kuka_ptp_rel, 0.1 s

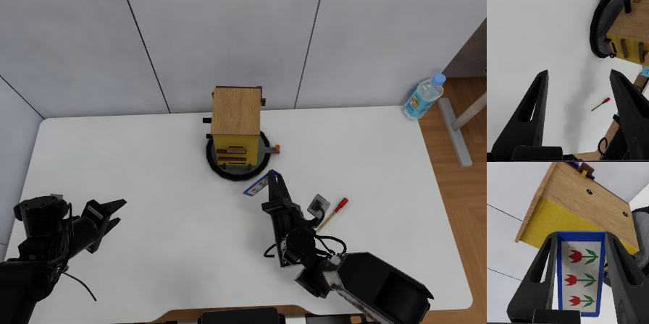R joints 49 109 -30 -85 -42 56, 356 -97 174, 99 10 4, 8 -50 -86, 41. L joints -2 77 -61 30 -22 -60, 289 258 180, 61 -39 -70, 51 -48 71, 54. Camera 72 -12 879, 42 -1 -91, -5 -100 -1

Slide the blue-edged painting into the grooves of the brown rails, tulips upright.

R: PTP_REL {A1 -0.22, A2 1.40, A3 -1.06, A4 0.22, A5 -2.52, A6 3.37}
R: GRIP(0.0)
L: PTP_REL {A1 0.00, A2 0.00, A3 0.07, A4 -0.03, A5 0.00, A6 0.00}
L: GRIP(54.2)
